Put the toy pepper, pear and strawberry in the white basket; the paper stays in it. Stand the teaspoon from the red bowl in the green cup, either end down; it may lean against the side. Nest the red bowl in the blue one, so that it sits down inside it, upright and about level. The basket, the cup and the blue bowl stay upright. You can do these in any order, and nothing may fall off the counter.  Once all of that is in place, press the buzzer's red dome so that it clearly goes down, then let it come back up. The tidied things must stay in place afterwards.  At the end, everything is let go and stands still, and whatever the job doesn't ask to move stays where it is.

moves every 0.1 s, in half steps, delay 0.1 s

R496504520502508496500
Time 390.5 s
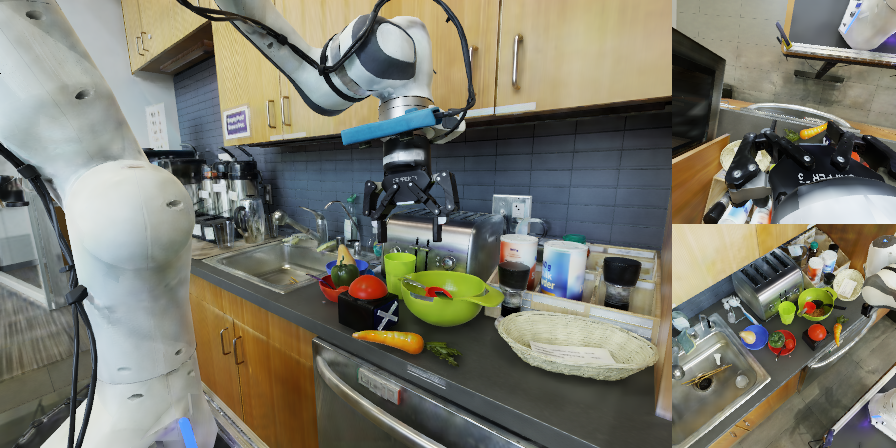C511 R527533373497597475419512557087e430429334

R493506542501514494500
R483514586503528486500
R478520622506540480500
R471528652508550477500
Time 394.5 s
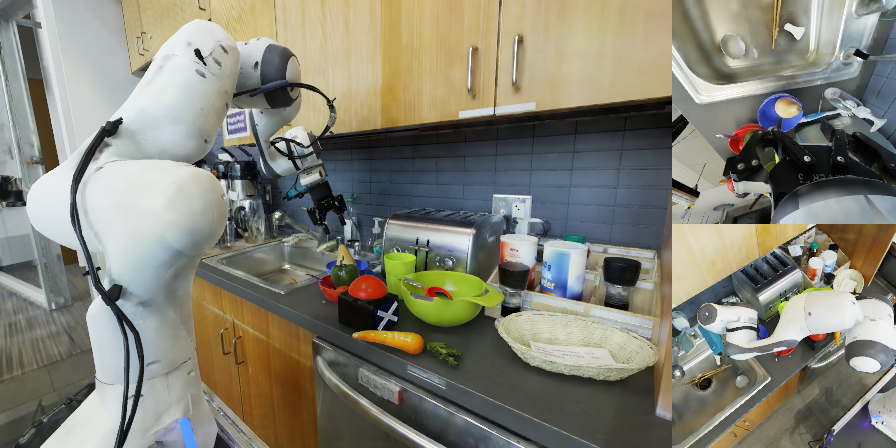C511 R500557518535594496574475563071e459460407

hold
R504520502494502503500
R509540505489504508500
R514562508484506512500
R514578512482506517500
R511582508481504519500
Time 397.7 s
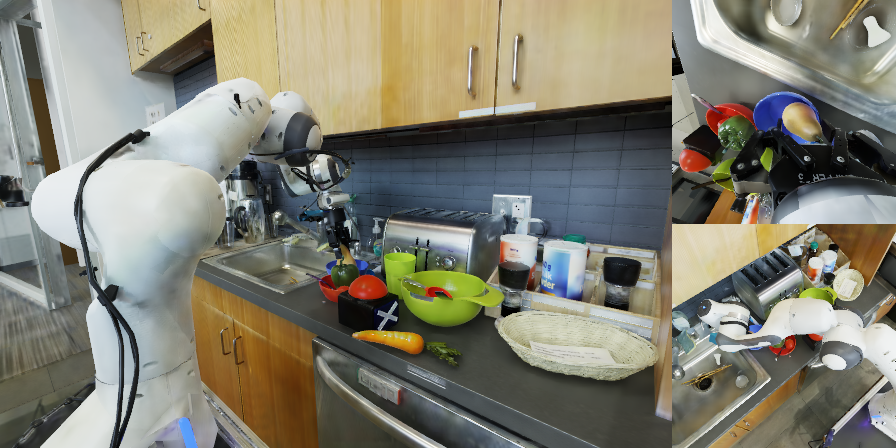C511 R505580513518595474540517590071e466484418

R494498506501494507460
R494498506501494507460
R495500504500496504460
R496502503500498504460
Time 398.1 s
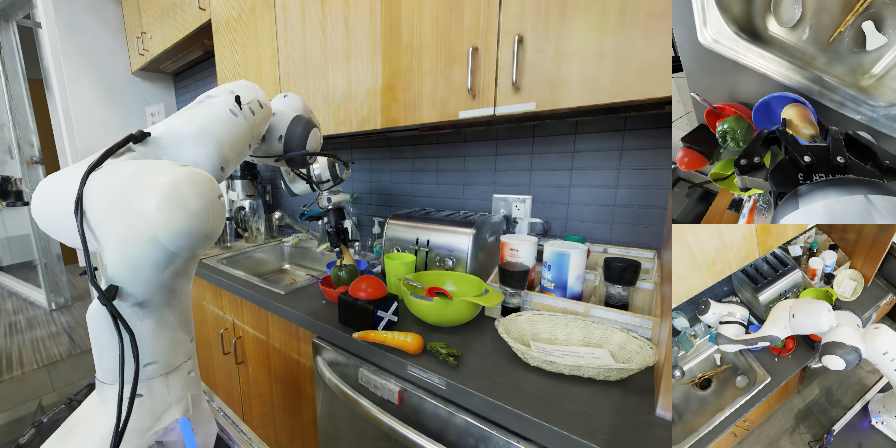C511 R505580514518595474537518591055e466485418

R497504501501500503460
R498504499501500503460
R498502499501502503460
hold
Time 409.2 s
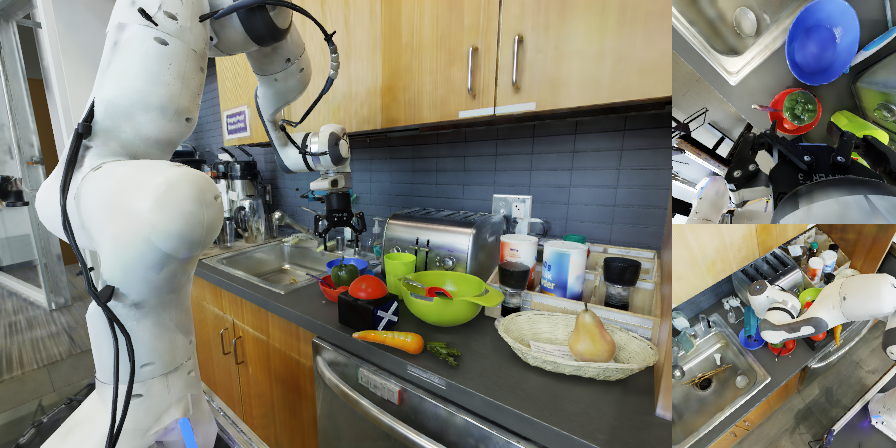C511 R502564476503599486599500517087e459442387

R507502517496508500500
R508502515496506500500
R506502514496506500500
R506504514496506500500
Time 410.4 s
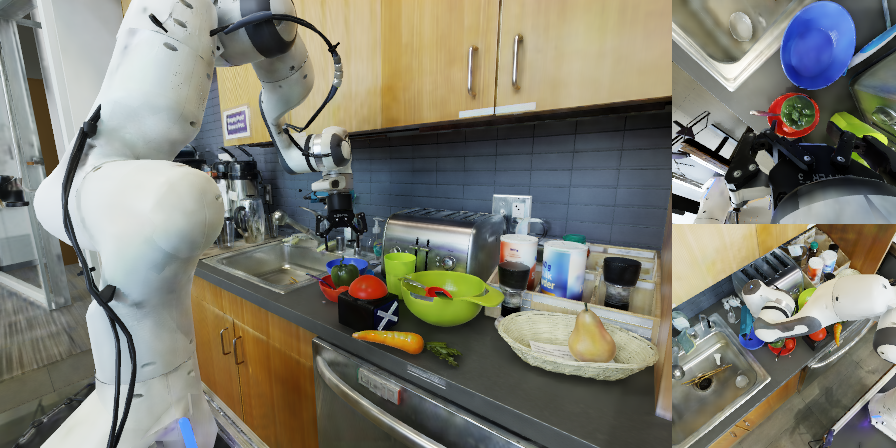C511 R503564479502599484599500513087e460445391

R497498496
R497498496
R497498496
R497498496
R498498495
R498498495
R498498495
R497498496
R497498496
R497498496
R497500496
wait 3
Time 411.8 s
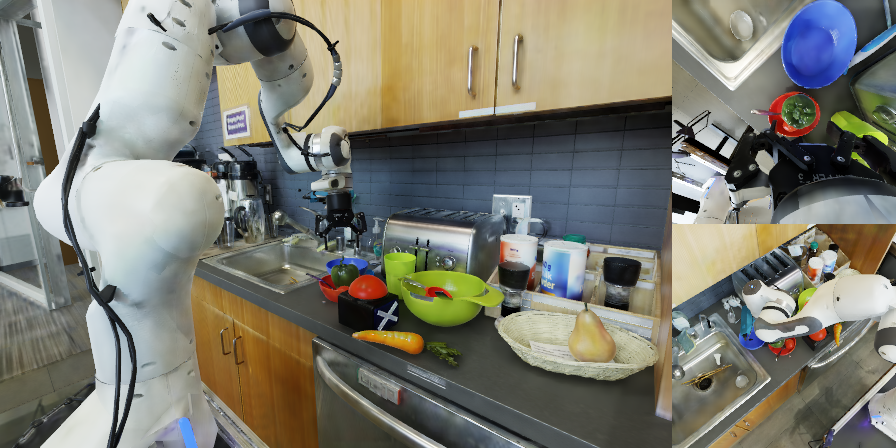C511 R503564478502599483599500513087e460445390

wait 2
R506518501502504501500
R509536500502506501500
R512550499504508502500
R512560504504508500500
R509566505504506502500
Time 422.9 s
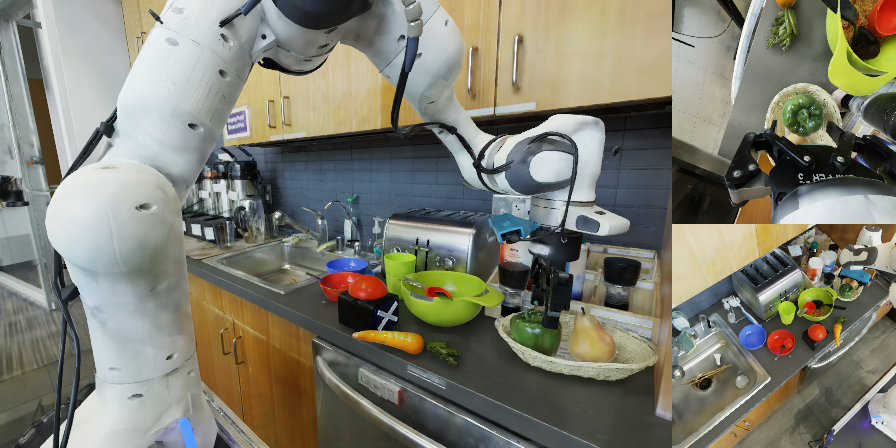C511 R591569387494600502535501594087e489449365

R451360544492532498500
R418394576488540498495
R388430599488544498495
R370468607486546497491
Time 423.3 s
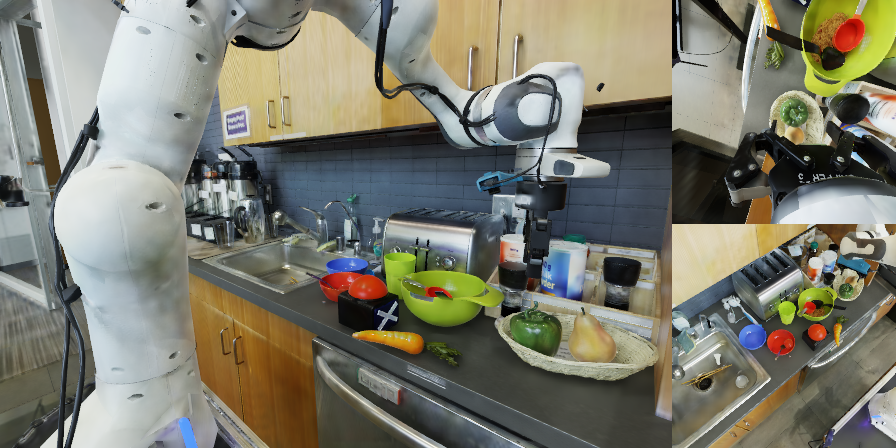C511 R583550396496600498550504587082e478441364

R365488609487546495495
R365498604489546494491
R369500605490544493495
R373500606491544491492
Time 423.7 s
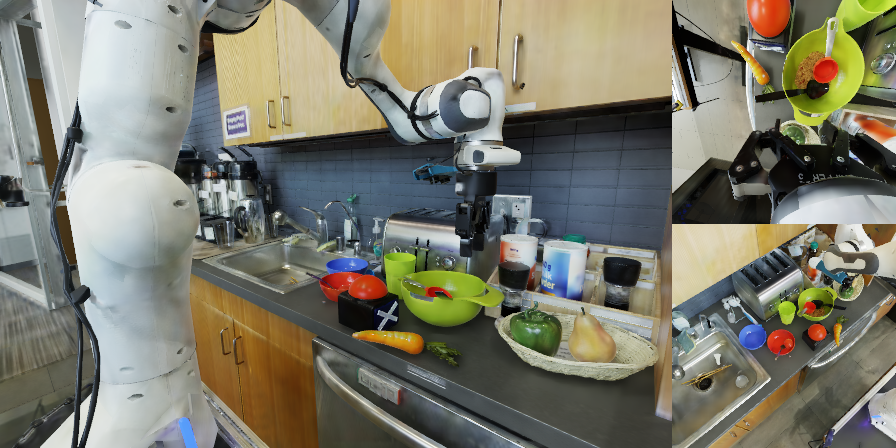C511 R565549411496600492565509575074e469437366

R376498608491544491500
R378502609492544489491
R380508610492544489495
R381518608492544489491
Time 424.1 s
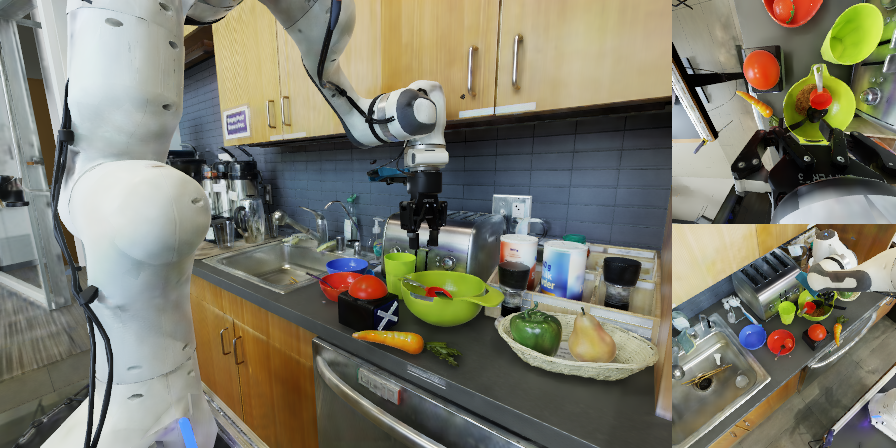C511 R545549428498599487580509560064e462434367

R382526607490546488495
R384538606490546488495
R389548606490546490500
R398560602490542490500
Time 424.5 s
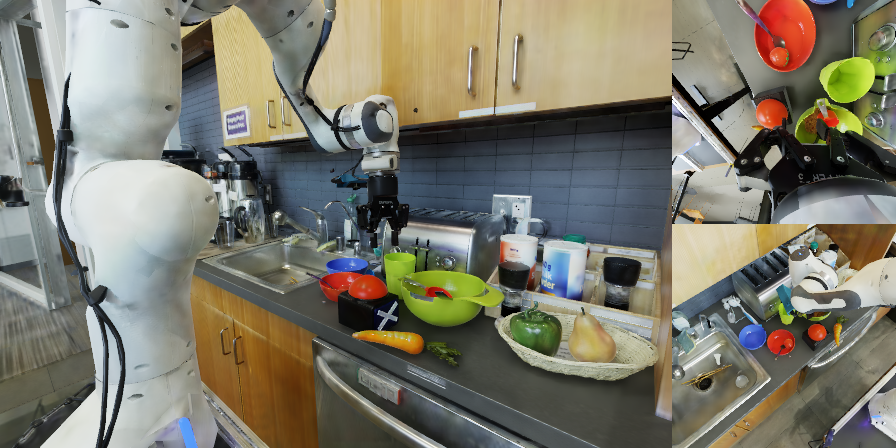C511 R523553446501599483592506538057e458435372

R410568597490540490500
R429568589491536491500
R445566586493534492500
R461558577495528493500
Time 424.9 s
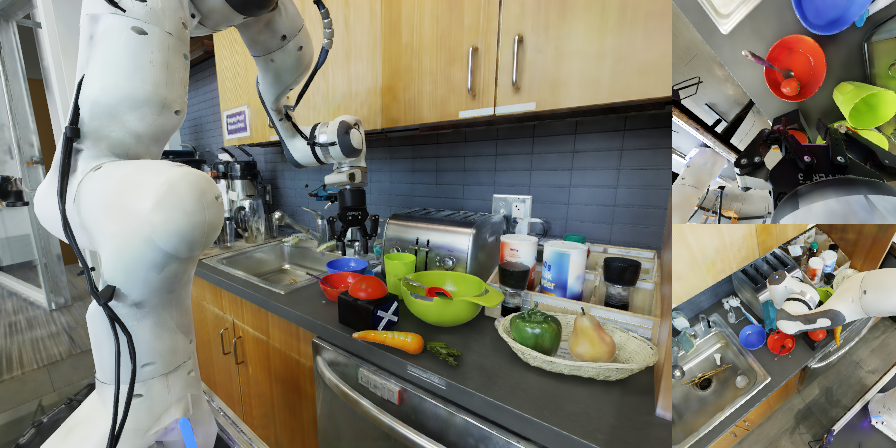C511 R508562457501597478598504521056e457438379

R470552568497524494500
R483540557498518495500
R491530547500514496500
R498520538500508496500
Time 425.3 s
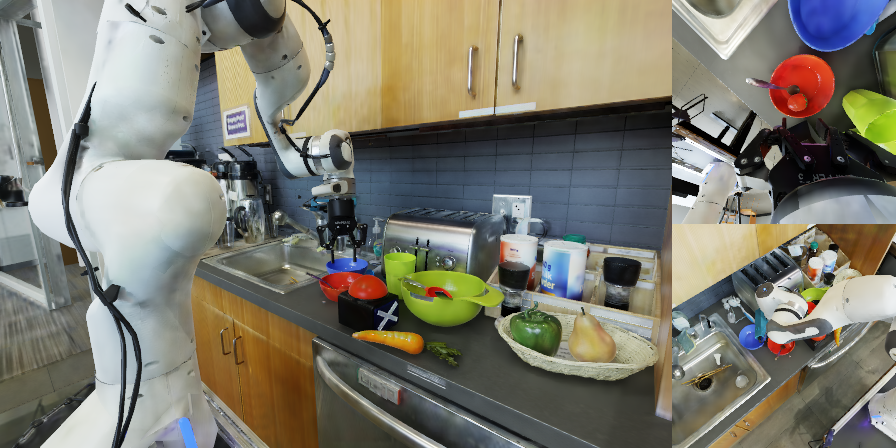C511 R503567462501597476599502513056e457441385

R504512531502506496500e497516528
R505510528
R506508526
R504508527
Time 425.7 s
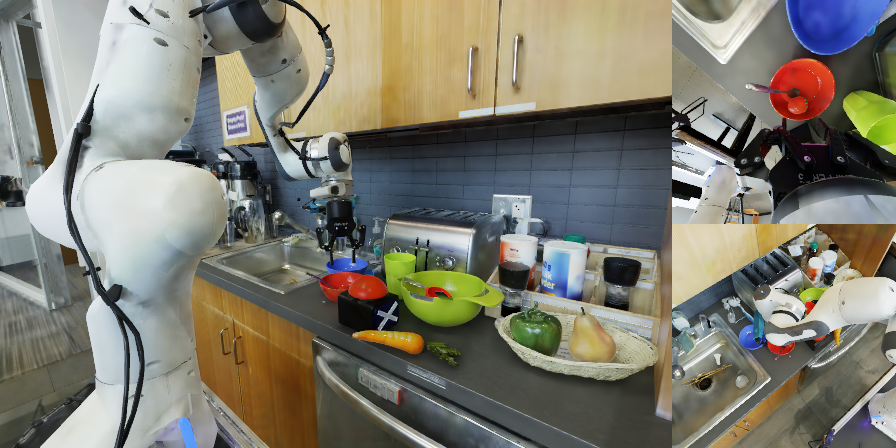C511 R503568463503597475599500512056e457442387

R504510527
R501510523
R499510518
R499506511
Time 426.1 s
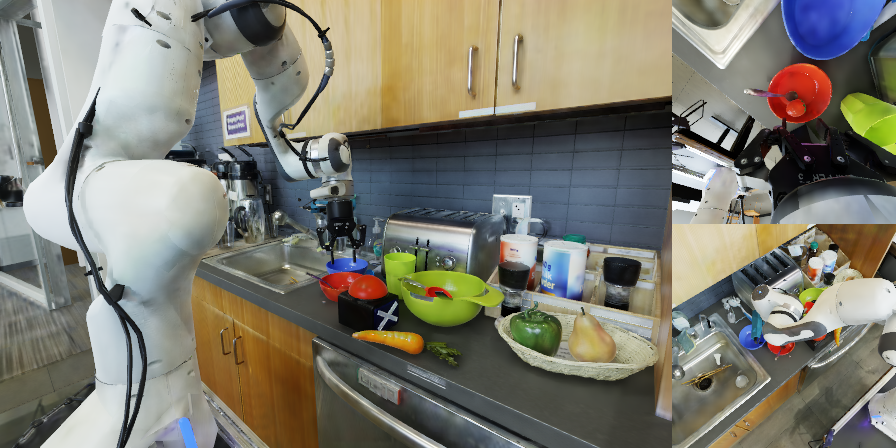C511 R503569466503597476599500511056e457443389

R500502504
hold
R499496497
R497496496
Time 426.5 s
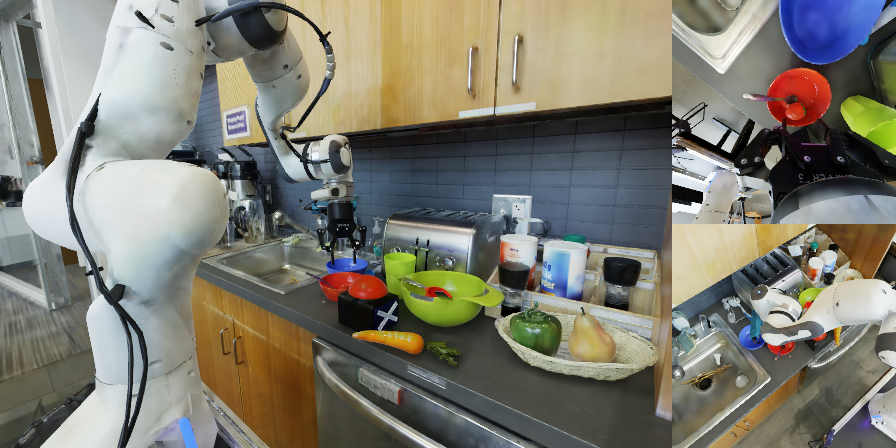C511 R503569467502597476600500510056e457443390

R497498496
R497498496
R497498496
R497498496
R497498496
R497498496
R497498496
R497498496
R497498496
R497498496
R497498496
R497498496
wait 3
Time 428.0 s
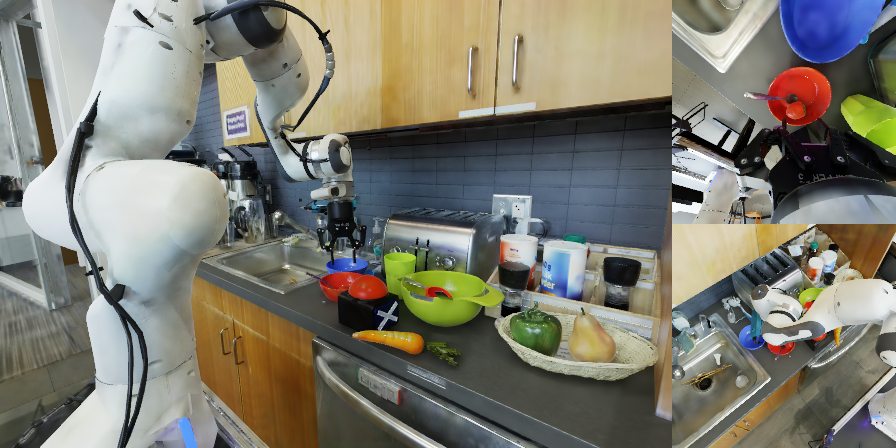C511 R503569466502597476600500510056e457443389

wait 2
R502524496
R504548493500504500500
R507570488
R508584486
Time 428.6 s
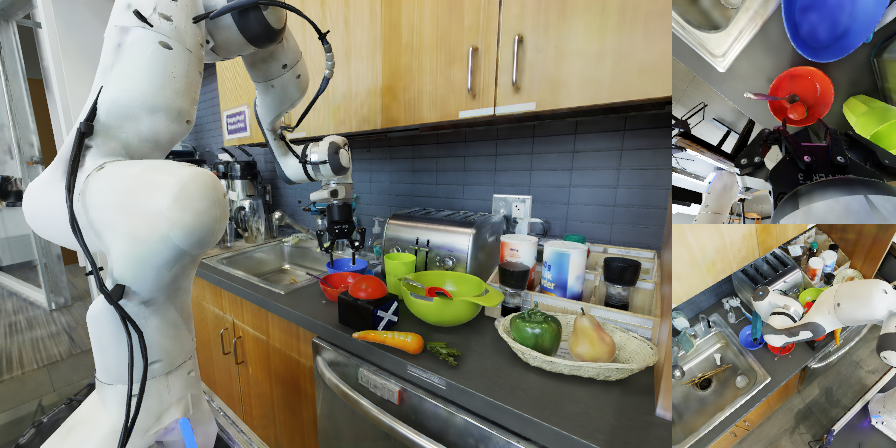C511 R502573465502597477600500510056e457444390

R511590483
R513590484
R512574486e499530540
R510558490e493526535
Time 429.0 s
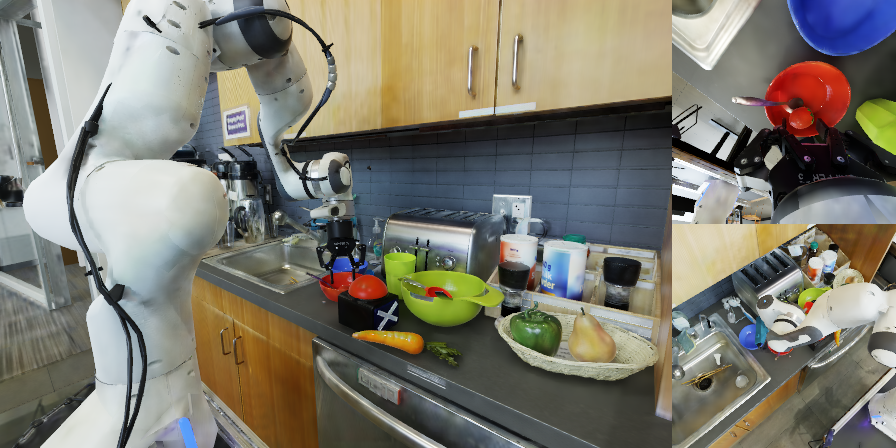C511 R502583462502597476600501509056e458446393

R509536496
R505520503
R506510506
R507508504
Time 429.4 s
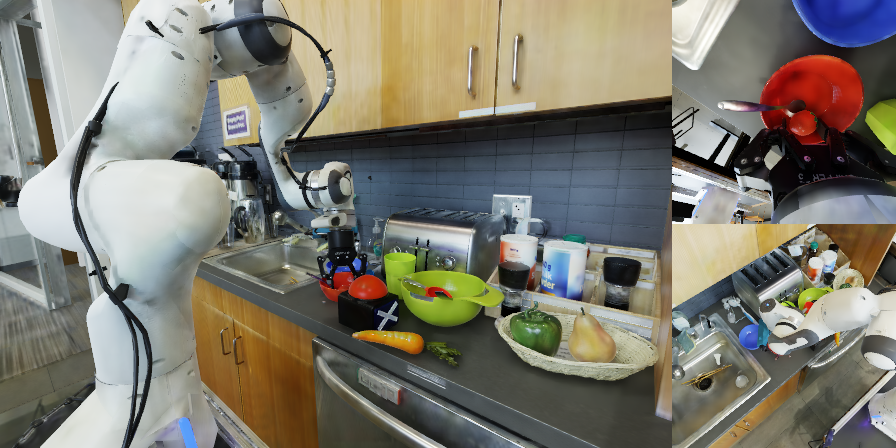C511 R503588461502597476600500508056e457448396

R508508502
R507508504
R504506505500500500460
R502504505500500500460
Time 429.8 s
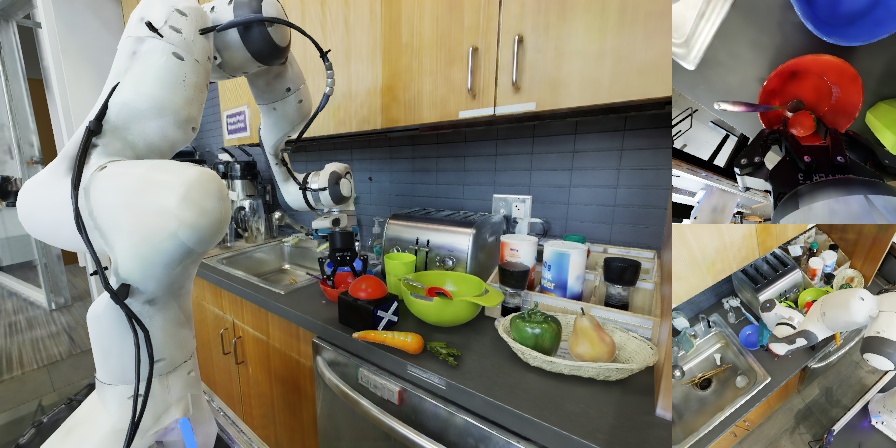C511 R503589461502597476600500508055e457448396

R502500505500500500460
R501500503500500500460
R501500503499500502460
R500500500499500502460
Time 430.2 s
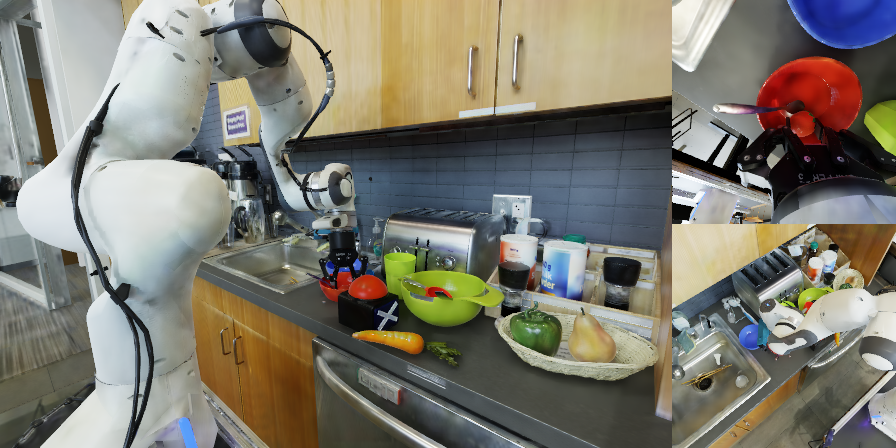C511 R504589462502597477600500508045e457449397

hold
hold
hold
hold
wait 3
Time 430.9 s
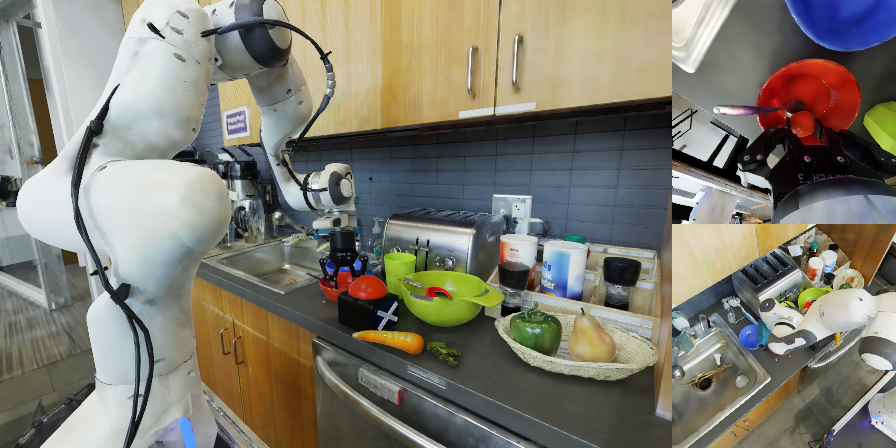C511 R504589462502597477600500508045e457449397

hold
hold
hold
hold
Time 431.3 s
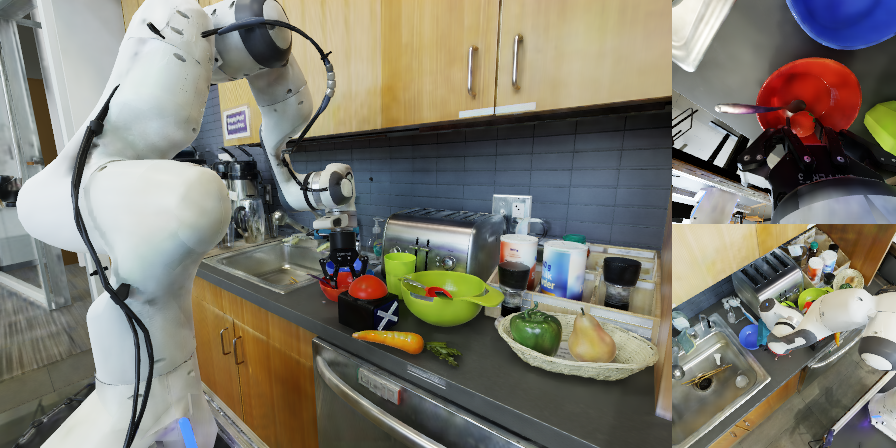C511 R504589462501597476600501508045e457449397

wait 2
R497476505
R497450510
R507408504504500497490
R515368497510500494490
R536340471518500492490
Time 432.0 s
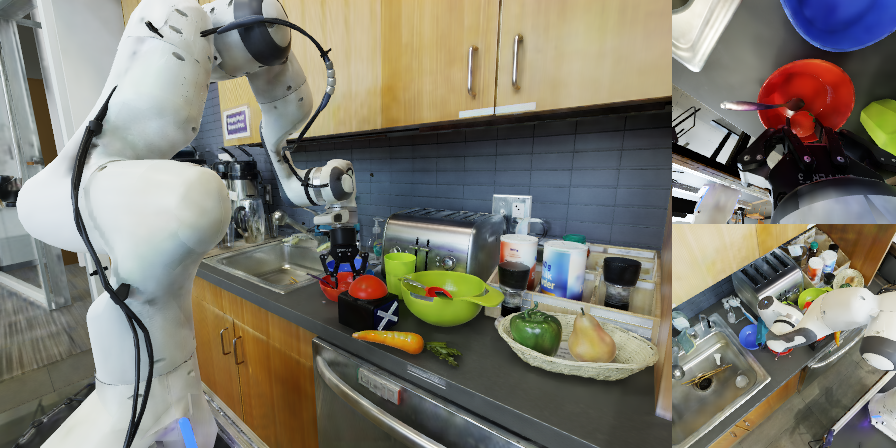C511 R504582463501597476600501507045e457446393

R554328445524500488490
R574344408524504488490
R585364384524506488490
R596400372524508488490
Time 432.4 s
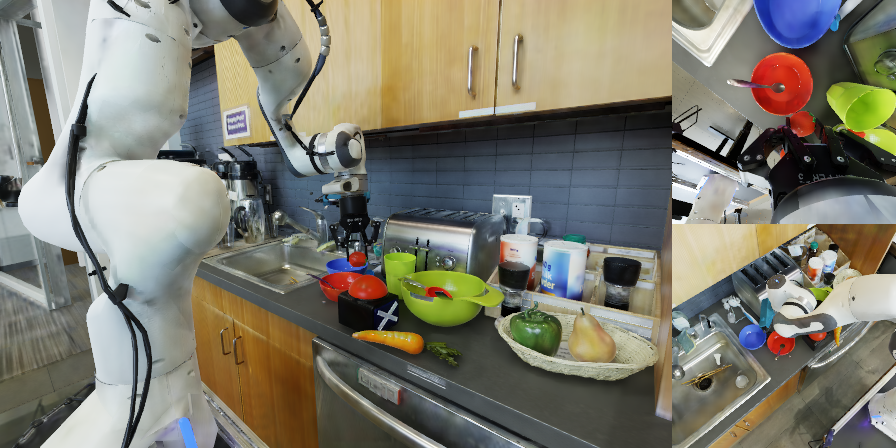C511 R514562458504599486600497505045e455438380

R601426370524508488490
R606450373524510488490
R609464377522510489490
R613470381521512491490
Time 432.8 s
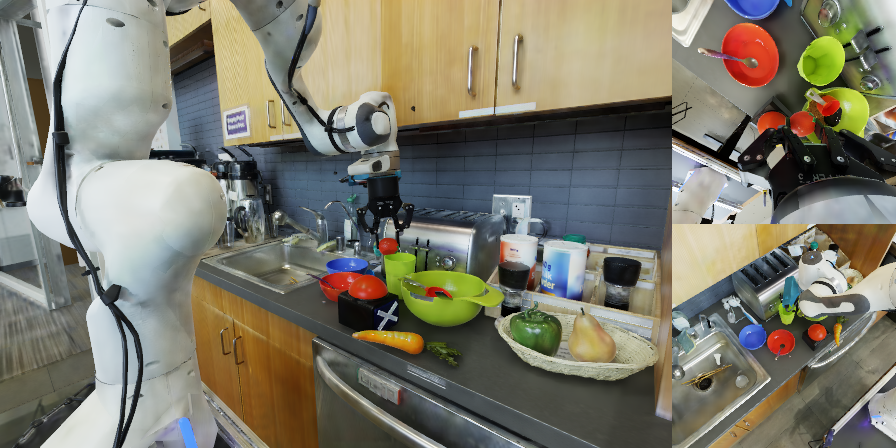C511 R532551439507600495600493498045e455432365

R616474390521512491490
R618478398523514492490
R622482404523514494490
R628486410522516496490
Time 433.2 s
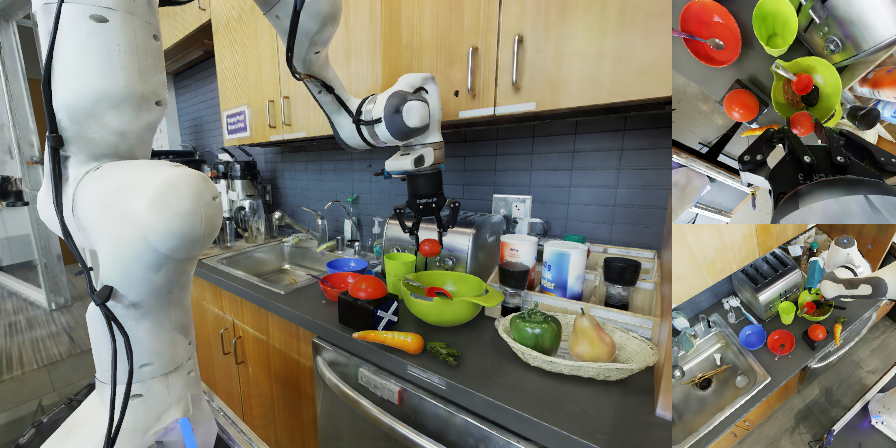C511 R552548421509600503599491490045e457431359

R641490414521516495490
R655498422518516496490
R664506427514516494490
R667524433511518497490
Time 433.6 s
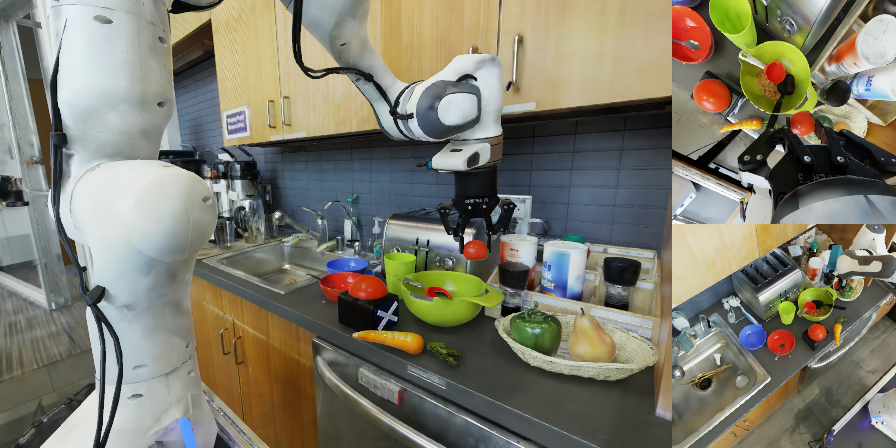C511 R570546406509598515598494480045e462433359

R667536438509518500490
R653560460507516504490
R639578477505516503490
R613588501503512504490
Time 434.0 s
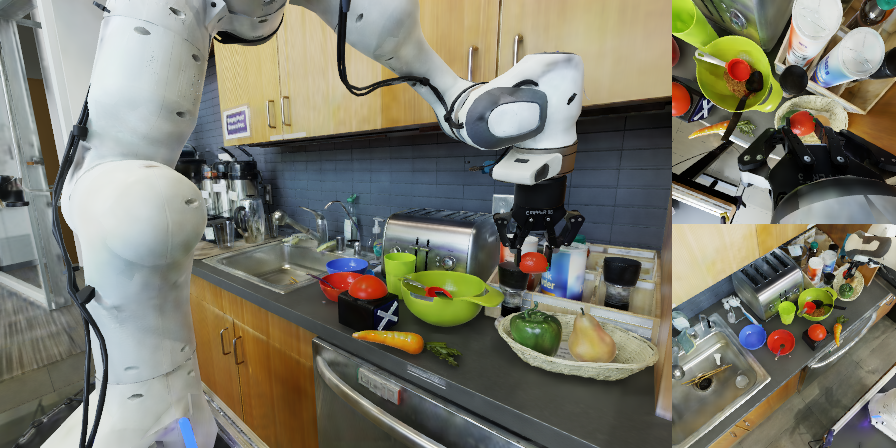C511 R592551395511597521595496471045e476441367

R589592516501510503490
R563582518501506503490
R546570516
R534558509
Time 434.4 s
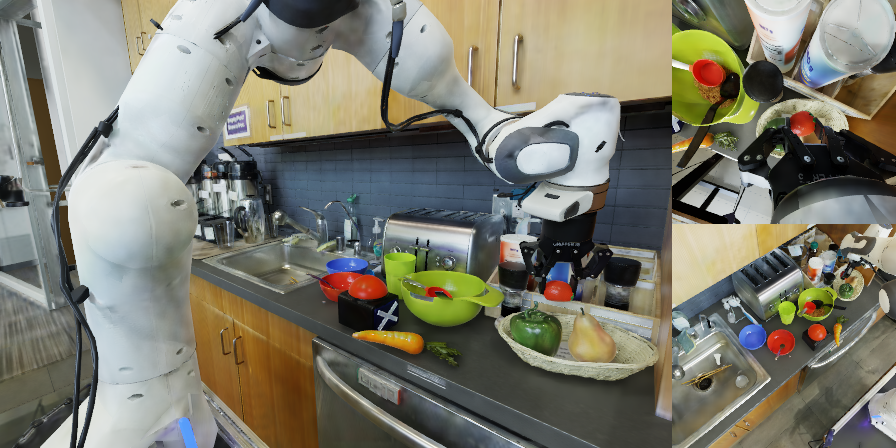C511 R603565396509597521594499466045e488452373

R525552504
R520550501
R518552501498504495490
R518544501498504495490
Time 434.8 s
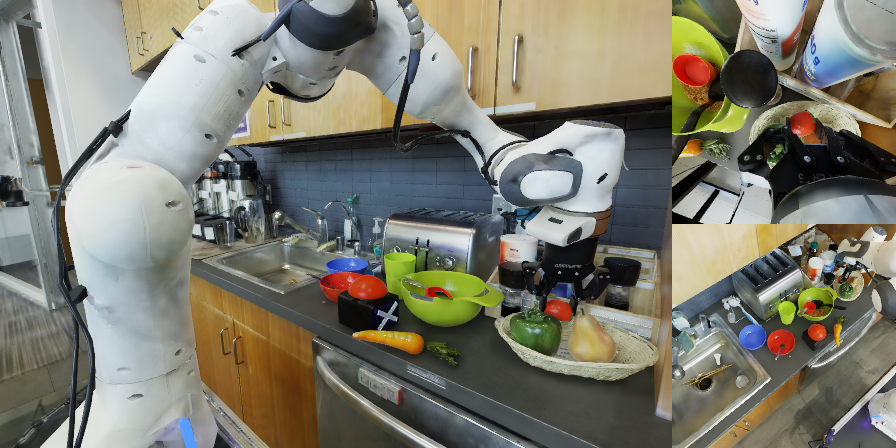C511 R604576396507597522594501466045e493458375

R518534501499504493490
R518518501499502493490
R519504499499502493490
R519494499499502493490
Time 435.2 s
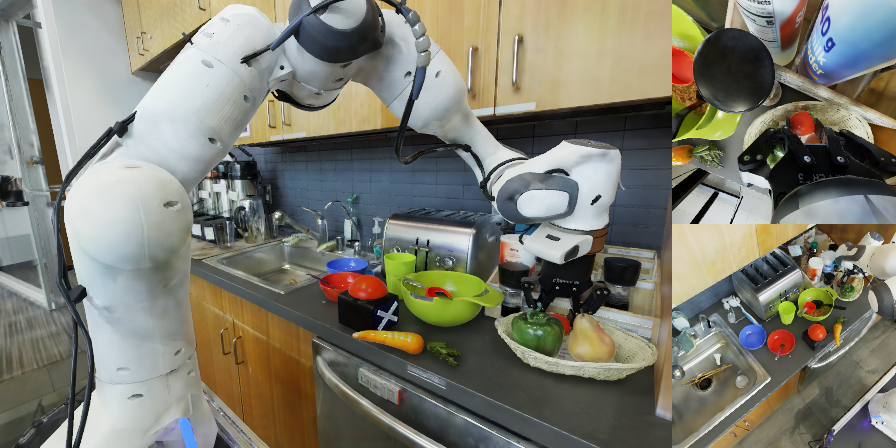C511 R604582396507597521594501466045e495460376

R518492501501502494490
R515492501501502494490
R515492501499502493490
R512494499
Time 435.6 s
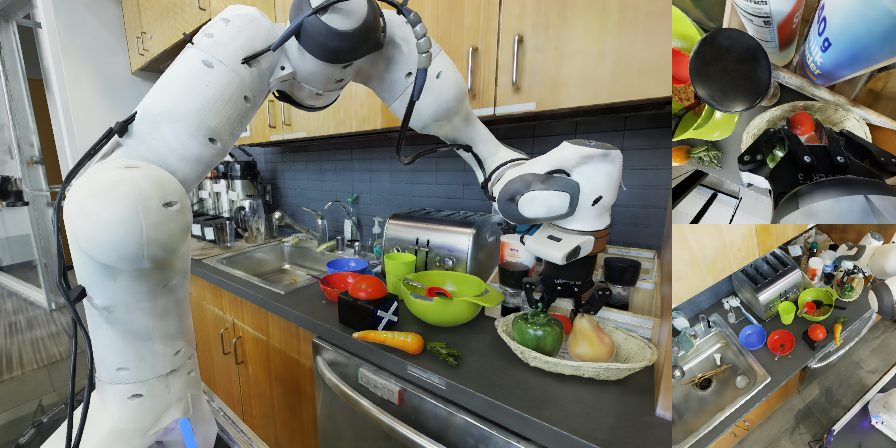C511 R605581396509597522594499465045e496460376

R506496501
hold
hold
hold
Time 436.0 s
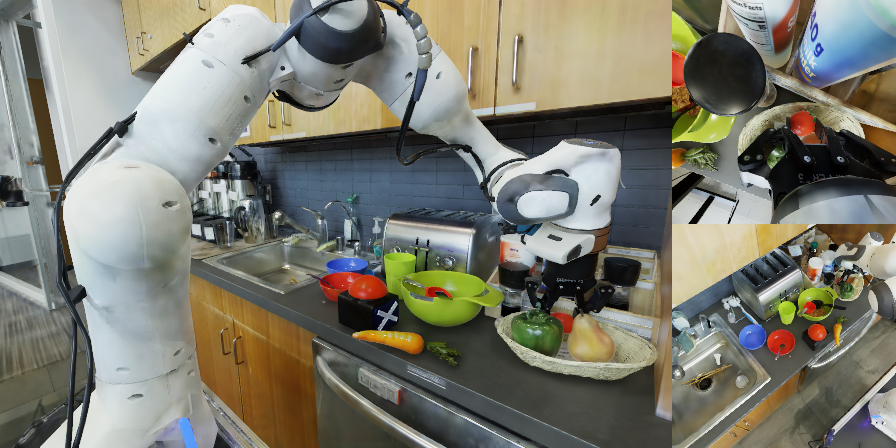C511 R606581396511597521594497465045e496460376

hold
R496498498499500502514
R496500498499500502514
R496500498499500502514
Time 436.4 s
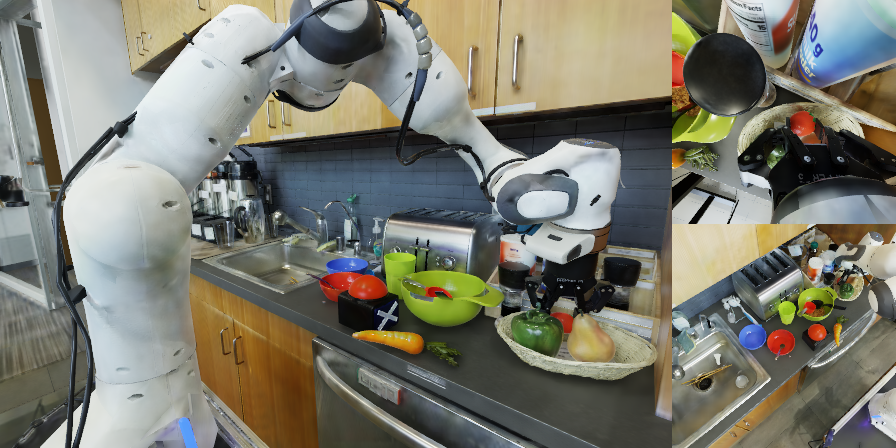C511 R607581396511597521594497465048e496460376

R496500498499500502508
R496498498
R496500498
R496500498
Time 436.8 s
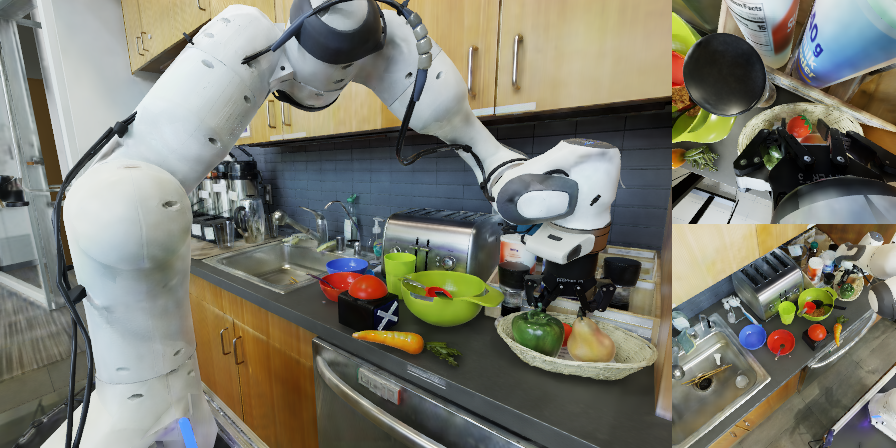C511 R607581396511597521594497465059e496460376

R496500498
R496498498
R496500498
R496500500
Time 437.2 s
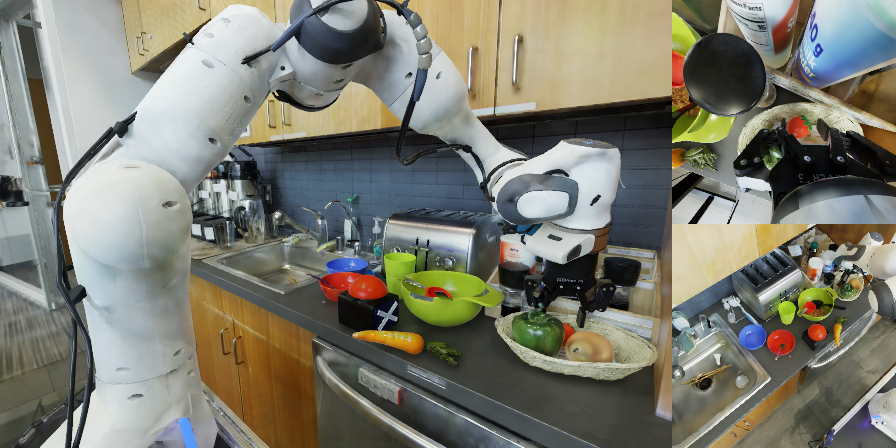C511 R607581396511597521594497465059e496460376

R497498501
hold
hold
hold
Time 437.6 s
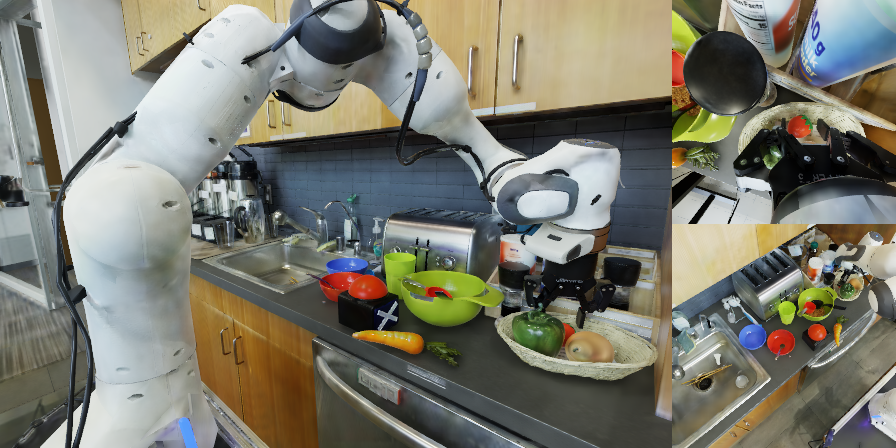C511 R606581396510597521594498465059e495460376

hold
R500474496
R499450488
R492410485500498500500
R483380484501494498500
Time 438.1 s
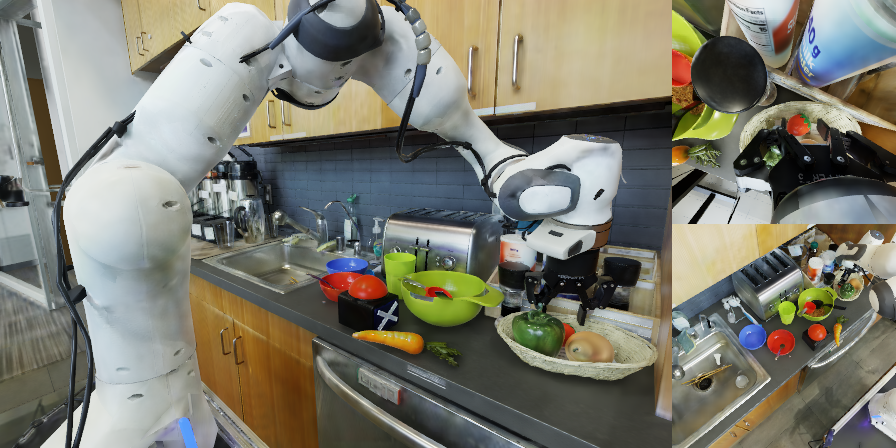C511 R606578396510597521594498465059e494459375

R451366510497480496500
R419364534496468495500
R382382559491458495500
R359400572491450495500
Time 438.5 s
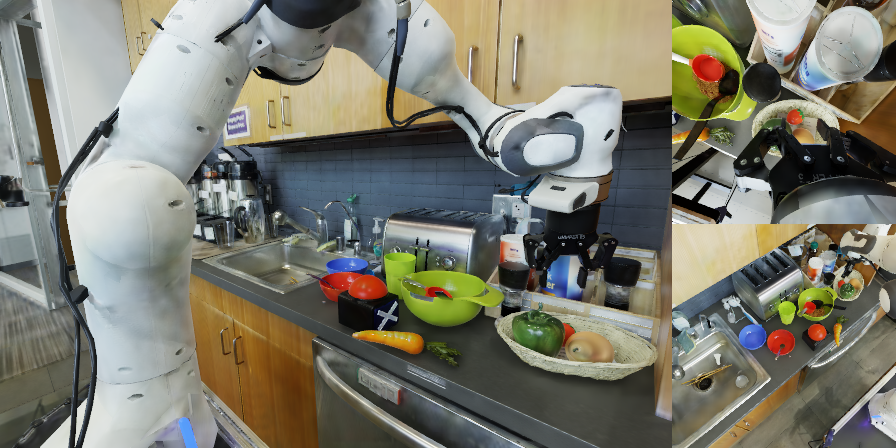C511 R603558397510598519597495475059e486450372

R344430580491446495500
R337450580491444495500
R333470579492444494500
R334482581494444494500
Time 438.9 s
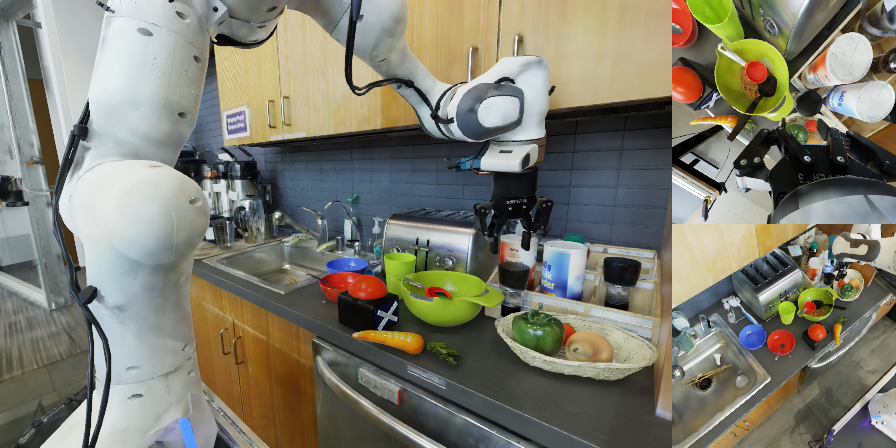C511 R580546412506599513600493504059e470438367

R336492582495444493500
R341496585498444492500
R345500585498444492500
R347500586498444492500
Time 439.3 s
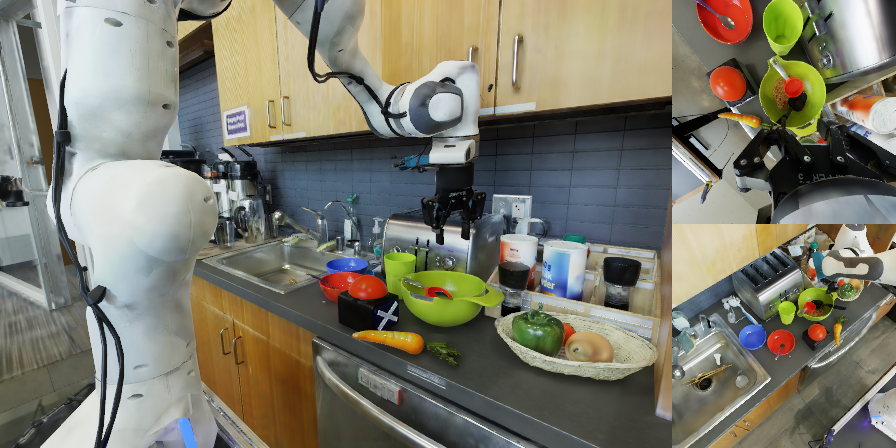C511 R556544425504599510595493531059e460433362

R349500587498444492500
R351500588498444495500
R353500589498444495500
R353502587497444496500
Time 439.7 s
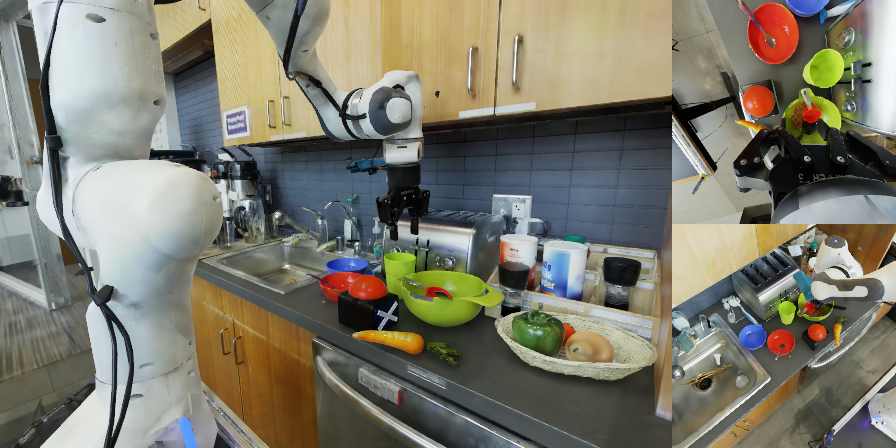C511 R536544438503600507585494552059e454431359

R354508585497442496500
R354514585496442498500
R358528583496440500500
R361538582495440502500
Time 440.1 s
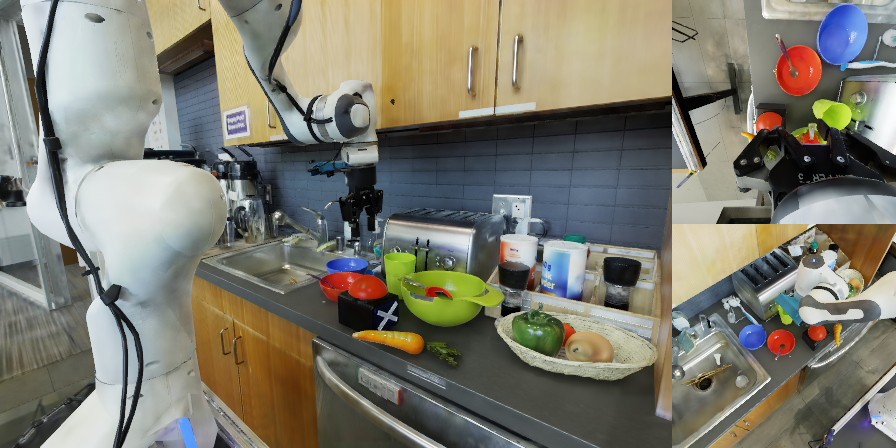C511 R511545454503600504565495576059e449430360

R373552577495442502500
R385564575495446502500
R407570568496452503500
R424572566499456502500
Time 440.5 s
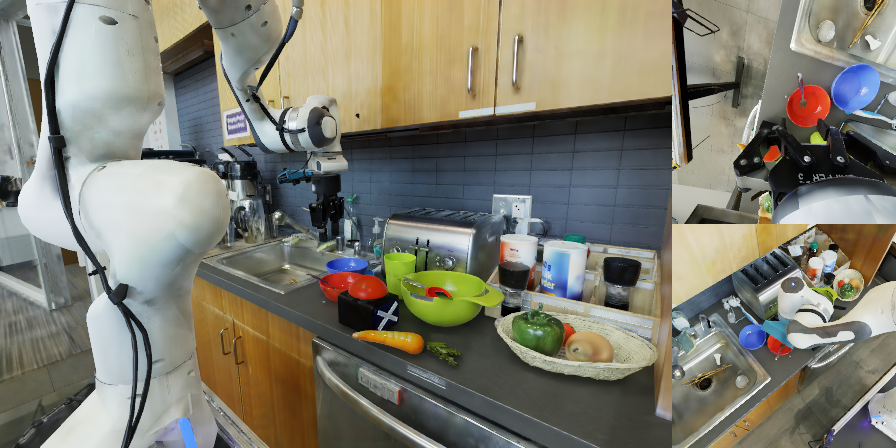C511 R492551462501600501546499589059e448431364

R446566559501462503500
R457560554501468503500
R470546547503476504500
R480536541504482502500
